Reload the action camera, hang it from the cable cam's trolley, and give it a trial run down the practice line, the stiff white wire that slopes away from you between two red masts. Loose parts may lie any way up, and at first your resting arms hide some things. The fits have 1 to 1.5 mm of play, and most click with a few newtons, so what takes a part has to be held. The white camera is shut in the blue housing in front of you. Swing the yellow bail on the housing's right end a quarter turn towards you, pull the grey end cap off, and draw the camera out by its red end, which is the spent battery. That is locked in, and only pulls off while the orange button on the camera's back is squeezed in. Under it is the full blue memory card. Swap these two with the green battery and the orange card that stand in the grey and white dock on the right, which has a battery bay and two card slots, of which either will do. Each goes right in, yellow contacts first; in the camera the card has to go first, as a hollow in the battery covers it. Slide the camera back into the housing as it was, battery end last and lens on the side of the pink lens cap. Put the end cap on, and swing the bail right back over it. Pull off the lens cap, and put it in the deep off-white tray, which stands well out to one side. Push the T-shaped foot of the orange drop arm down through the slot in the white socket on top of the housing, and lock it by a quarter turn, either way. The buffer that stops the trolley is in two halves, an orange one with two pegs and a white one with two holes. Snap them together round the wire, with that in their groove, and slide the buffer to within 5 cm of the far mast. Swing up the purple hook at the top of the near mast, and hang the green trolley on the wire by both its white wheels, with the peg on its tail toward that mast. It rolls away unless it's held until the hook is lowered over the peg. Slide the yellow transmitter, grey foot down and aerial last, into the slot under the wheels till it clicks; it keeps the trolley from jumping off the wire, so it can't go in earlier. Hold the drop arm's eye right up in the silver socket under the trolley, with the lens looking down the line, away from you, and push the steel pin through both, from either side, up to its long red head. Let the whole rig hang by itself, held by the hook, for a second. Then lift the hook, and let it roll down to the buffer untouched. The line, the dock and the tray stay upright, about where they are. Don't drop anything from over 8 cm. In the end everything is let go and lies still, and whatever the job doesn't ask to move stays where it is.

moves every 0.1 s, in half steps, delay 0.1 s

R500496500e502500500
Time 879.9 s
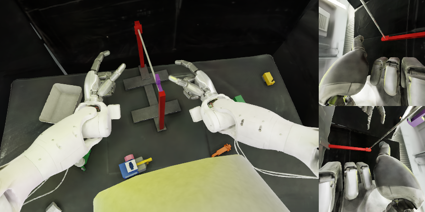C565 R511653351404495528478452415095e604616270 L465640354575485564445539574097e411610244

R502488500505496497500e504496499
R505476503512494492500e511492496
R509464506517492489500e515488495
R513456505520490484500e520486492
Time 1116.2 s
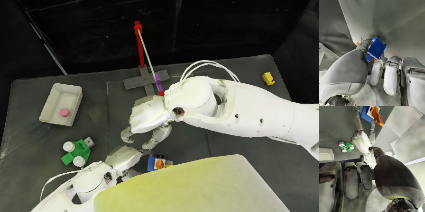C565 R485644289477593473592513464027e597603280 L489688279553585495510500600042e403625203

L502514500499498496490
L502512500
L502510498
L502504498500502500514
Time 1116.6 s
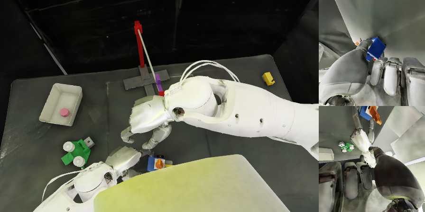C565 R485644289477593473592513464027e597603280 L490691280555583495509500600042e404626203

L500500498500502500510
L500500500500500500510
hold
hold
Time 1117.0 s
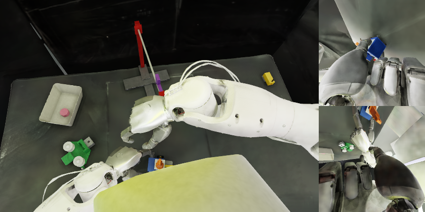C565 R485644289477593473592513464027e597603280 L490691280555583495509500600046e405627203

hold
hold
L500502500500500500513
L500502500500500500513
L500500500500500500507
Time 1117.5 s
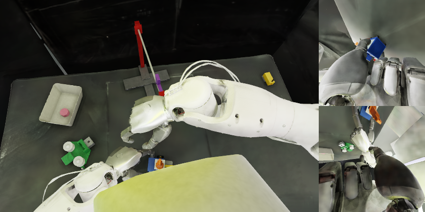C565 R485644289477593473592513464027e597603280 L490691280555583495509500600054e405627203

hold
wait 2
L494490501
L487482501
L485478501
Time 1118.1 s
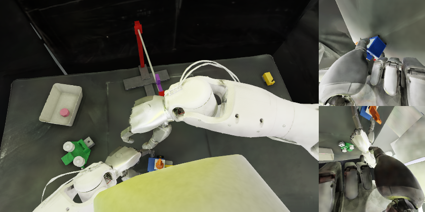C565 R485644289477593473592513464027e597603280 L489690280555583495509500600058e404626203

L485478501
L489478502
L496476501
L498448500
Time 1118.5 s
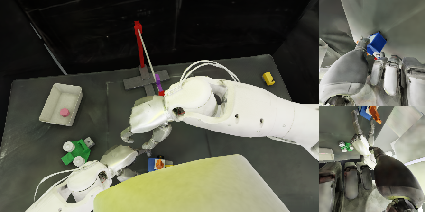C565 R485644289477593473592513464027e597603280 L487685280555583495509500600058e402622202

L498418500
L498448502
L498488502
hold
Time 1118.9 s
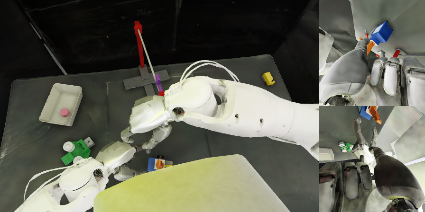C565 R485644289477593473592513464027e597603280 L487674280555583495509500600058e399618202

hold
L488506499502500502500e497494497
L455520498506502510500e488476489
L412536489513504517500e476450478
L372546476519510525500e470426471
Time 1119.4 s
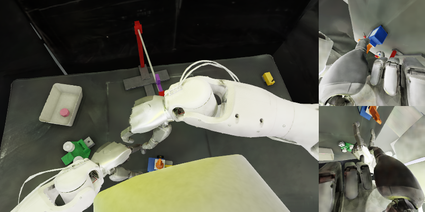C565 R485644289477593473592513464027e597603280 L480677279551586498510497599058e397613200

L344548457522518531500e470408467
L325540437519528537500e474394468
L318526417514536540500e483386474
L319510403509542541500e493386478
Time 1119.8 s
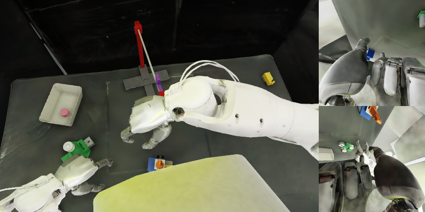C565 R485644289477593473592513464027e597603280 L447686269530595504529487595058e392595194

L331492401504544540500e501394484
L356484403495542534500e506408493
L389482416492534527500e509430498
L433486450495522515500e506458499
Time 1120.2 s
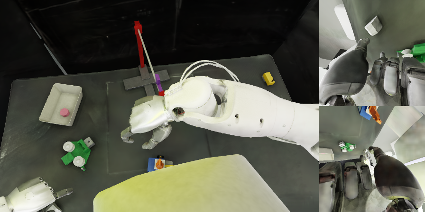C565 R485644289477593473592513464027e597603280 L414685249505600500559497581058e391575191

L476494480497508505500e502484500
L497498495
hold
hold
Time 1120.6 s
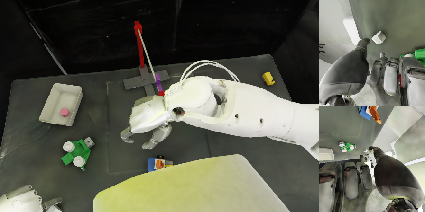C565 R485644289477593473592513464027e597603280 L408684245500600498564502577058e392570191

hold
R500500500498500500500e498500502
R501500496496500499500e500500500
R504502493494500499500e502500498
R506504491490502500500e505500497
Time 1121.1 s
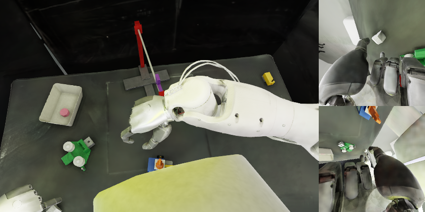C565 R485644289477593472592512464027e597603280 L408683245500600498564502577058e392570191

R506504489486504499500e507498497
R509506488484506499500e509498496
R512506484482506498500e511500494
R512506482480508500500e514500493
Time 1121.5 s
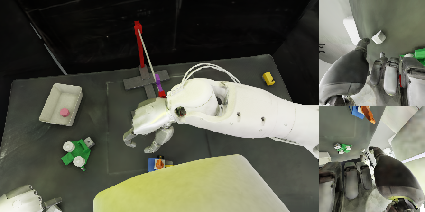C565 R486645286477590462591507460027e598603280 L408683245500600498564502577058e392570191

R513506480478510499500e514498493
R514506481474510498500e516498491
R517506479472510498500e516500491
R517506479470512497500e517498489
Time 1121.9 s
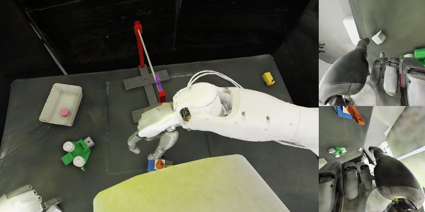C565 R489646282475582448589498454027e601603278 L408683245500600498564502577058e392570191

R517504479468514497500e519498490
R517502479466516497500e519498488
R519502480462516496500e521498486
R520502482460518495500e521498486
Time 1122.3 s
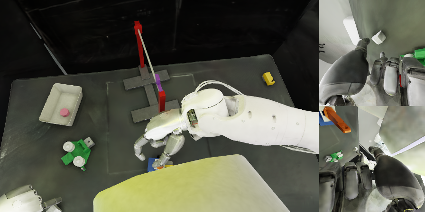C565 R493647276470567432583484447027e605602276 L408683245500600498564502577058e392570191

R520502482460520495500e522496484
R520500484458520495500e522496484
R519500488456522494500e522498482
R521500490454524494500e524498483
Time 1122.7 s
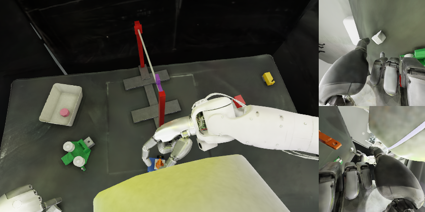C565 R497647272461545419574463444027e610602273 L408683245500600498564502577058e392570191

R522500493452524494500e525496481
R522500495450524493500e523496480
R523500497450526493500e523494478
R524502501448528493500e526494477
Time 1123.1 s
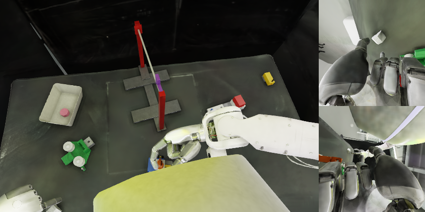C565 R502646270448516416562440449027e615601268 L408683245500600498564502577058e392570191

R523502505448528493500e524494477
R525504508446528492500e524494477
R526506510444530492500e524494475
R528510512444530494500e524494475
